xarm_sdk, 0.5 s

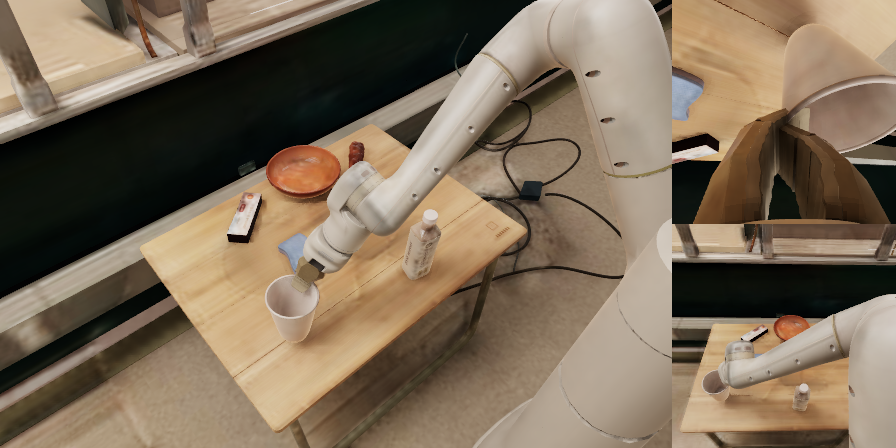R 523 204 144, 33 36 -87, -49 86 17, 6. Camera 20 542 952, 52 -45 -73, -65 -76 0
arm.set_servo_cartesian([522.7, 203.5, 143.5, 169.2, 27.3, -155.4])
arm.set_gripper_position(38)

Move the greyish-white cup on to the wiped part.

arm.set_servo_cartesian([536.0, 205.3, 146.6, 169.3, 27.6, -156.8])
arm.set_gripper_position(0)
